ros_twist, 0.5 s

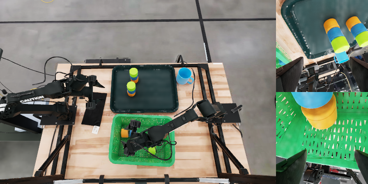R -139 91 106, 27 69 -68, -96 22 -16, 62. L 81 207 193, 21 -69 -69, 95 -1 31, 61. Camera -301 4 1036, 42 1 -91, -1 -100 -1

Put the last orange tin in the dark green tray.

right_twist: {linear: {x: 0.008, y: 0.003, z: -0.034}, angular: {x: -0.47, y: -0.20, z: 0.24}}
right_gripper: {position: 0.062}
left_twist: {linear: {x: 0.000, y: 0.000, z: 0.000}, angular: {x: 0.00, y: 0.00, z: 0.00}}
left_gripper: {position: 0.062}
